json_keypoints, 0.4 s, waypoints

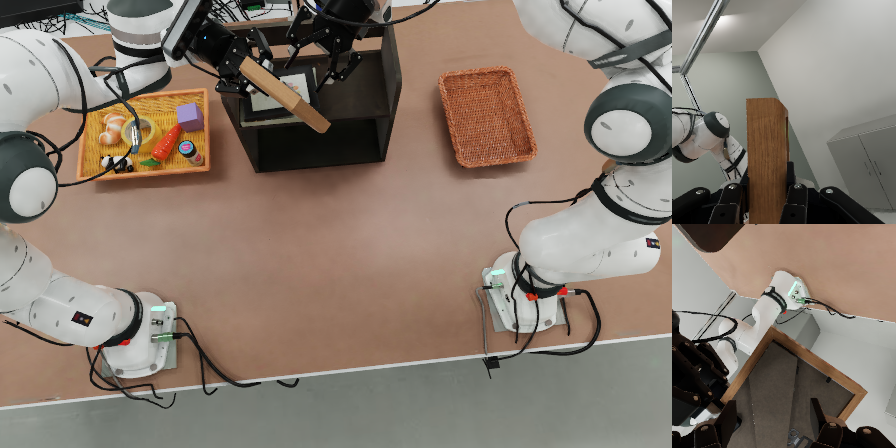R 343 5 498, -63 67 -39, -43 -73 -53, 66. L 318 67 525, -76 -63 16, -64 65 -41, 29. Camera -145 -13 1113, 30 -2 -95, -11 -99 -1
{"right": {"points": [419.3, -74.8, 545.4, 362.0, 36.4, 520.9, 324.8, -25.9, 475.3]}, "left": {"points": [408.7, 143.1, 505.3, 302.1, 83.4, 515.0, 333.5, 51.1, 535.2]}}

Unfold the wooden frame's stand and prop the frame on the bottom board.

{"right": {"points": [398.2, -53.6, 530.9, 341.7, 57.9, 506.6, 304.7, -3.3, 460.6]}, "left": {"points": [408.9, 143.1, 505.0, 311.5, 74.0, 520.3, 324.3, 60.8, 528.6]}}
